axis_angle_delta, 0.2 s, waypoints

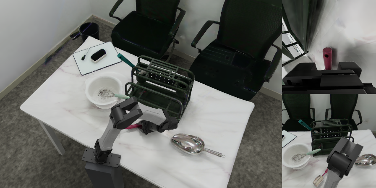R 217 -151 26, 43 51 -75, -69 -35 -63, 18. Camera -473 -314 1302, 58 12 -81, 21 -98 0

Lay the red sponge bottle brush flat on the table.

position: -0.1 -0.5 -0.1; rotation: -0.82 -0.34 -0.47 1.1; gripper: 4.0
